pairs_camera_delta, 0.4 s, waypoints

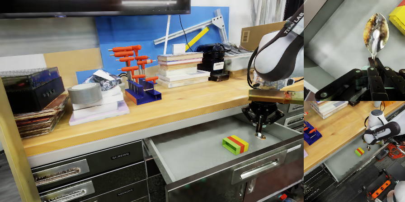R 414 110 570, 7 94 32, -88 -9 47, 6. Camera 576, -8 -94 -34

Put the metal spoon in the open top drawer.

position x=+2 y=+24 z=+11 rotation rx=+1.1 ry=+0.9 rz=+0.0 grip=-6
